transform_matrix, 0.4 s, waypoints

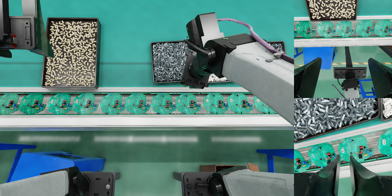R 317 -137 89, 41 -5 -91, -24 -97 -6, 17. L 272 250 308, 46 -2 -89, -1 -100 1, 87. Camera 55 6 558, 41 0 -91, 0 -100 0
right matrix: 0.881 -0.241 0.408 0.317 -0.243 -0.969 -0.047 -0.137 0.406 -0.058 -0.912 0.089; gripper: 0.017
left matrix: 0.888 -0.014 0.460 0.272 -0.007 -1.000 -0.016 0.250 0.460 0.011 -0.888 0.308; gripper: 0.087

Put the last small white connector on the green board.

right matrix: 0.667 -0.696 0.264 0.350 -0.664 -0.717 -0.212 -0.191 0.337 -0.034 -0.941 0.120; gripper: 0.018
left matrix: 0.888 -0.014 0.460 0.271 -0.007 -1.000 -0.016 0.250 0.460 0.011 -0.888 0.308
